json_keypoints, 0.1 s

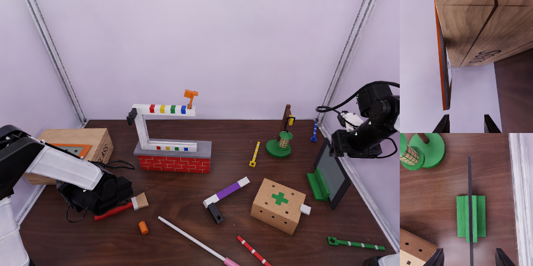R 331 -427 179, 41 -2 -91, -7 -100 0, 54. L 275 415 97, 48 86 -18, -10 -15 -98, 35. Camera -158 -20 663, 77 2 -64, 2 -100 -1
{"right": {"points": [282.4, -423.8, 288.7, 333.6, -389.8, 179.3, 328.8, -463.2, 179.0]}, "left": {"points": [217.8, 311.7, 117.6, 272.7, 410.8, 69.2, 278.0, 418.9, 123.8]}}

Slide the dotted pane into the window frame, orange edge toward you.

{"right": {"points": [282.4, -423.8, 288.8, 333.5, -389.4, 179.3, 328.6, -463.6, 179.0]}, "left": {"points": [219.2, 310.6, 125.1, 278.0, 410.0, 82.1, 282.1, 415.8, 137.7]}}
